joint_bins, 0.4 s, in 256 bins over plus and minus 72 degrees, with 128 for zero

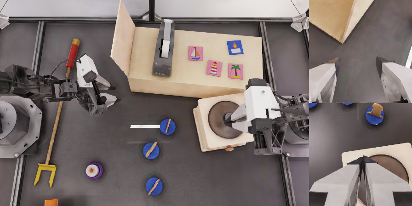R joints 16 -37 40 -13 54 20, -39 -190 251, 0 57 -82, 100 1 1, 0. L joints 17 -5 64 7 -19 -22, 99 122 73, 19 -75 -64, -88 -42 23, 42. Camera -161 4 795, 30 -1 -95, 0 -100 1

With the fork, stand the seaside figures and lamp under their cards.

128 128 128 128 128 128 0 147 117 117 125 181 118 181
